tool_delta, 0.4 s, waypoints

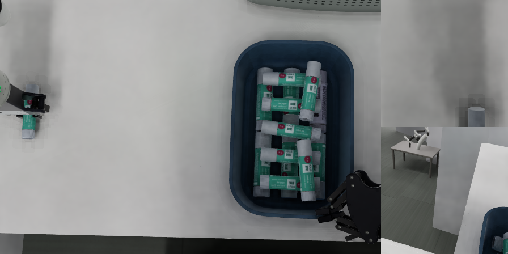R 80 840 33, -81 57 -14, -27 -14 95, 3. L -343 876 187, 0 100 0, 100 0 -4, 18. Camera 903, -11 98 18, 99 12 0

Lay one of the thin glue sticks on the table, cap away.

R500500500500500500497 L501496508500500500482
